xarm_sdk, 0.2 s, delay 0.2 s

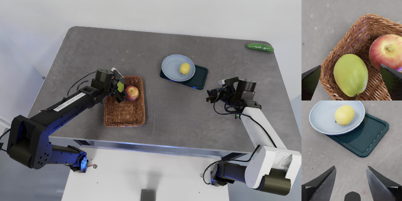R 373 -272 136, 68 36 -64, 39 -92 -10, 41. L 369 189 125, 68 -18 -71, -57 -73 -37, 82. Camera -91 1 848, 47 2 -88, 9 -100 2
right.set_servo_cartesian([373.4, -272.1, 135.6, -171.3, -49.6, 16.2])
right.set_gripper_position(418)
left.set_servo_cartesian([368.6, 188.6, 125.4, -152.5, -36.9, -55.3])
left.set_gripper_position(837)

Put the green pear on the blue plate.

right.set_servo_cartesian([373.4, -272.1, 135.6, -171.4, -49.5, 16.2])
right.set_gripper_position(422)
left.set_servo_cartesian([361.6, 197.6, 124.2, -151.8, -36.0, -56.8])
left.set_gripper_position(846)
